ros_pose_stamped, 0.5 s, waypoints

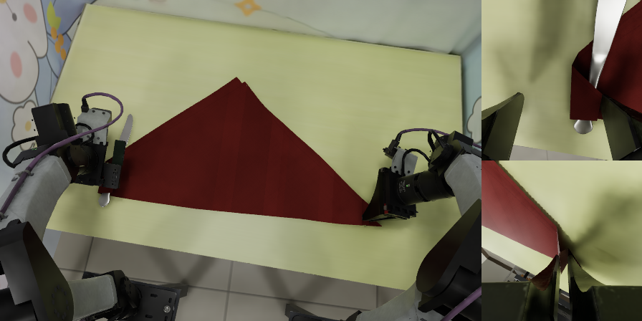R 267 -259 16, -6 45 -89, 4 -89 -45, 9. L 247 360 23, 32 14 -94, 4 -99 -14, 87. Camera 88 -3 802, 30 6 -95, 18 -98 0
right_pose: {position: {x: 0.2667, y: -0.2588, z: 0.0162}, orientation: {x: -0.972, y: -0.025, z: 0.027, w: 0.231}}
right_gripper: {position: 0.0087}
left_pose: {position: {x: 0.2467, y: 0.3598, z: 0.0235}, orientation: {x: -0.984, y: -0.009, z: -0.162, w: 0.071}}
left_gripper: {position: 0.0870}

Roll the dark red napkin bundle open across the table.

right_pose: {position: {x: 0.2697, y: -0.2643, z: 0.0162}, orientation: {x: -0.976, y: -0.025, z: 0.016, w: 0.216}}
right_gripper: {position: 0.0000}
left_pose: {position: {x: 0.2473, y: 0.3680, z: 0.0255}, orientation: {x: -0.983, y: -0.010, z: -0.161, w: 0.082}}
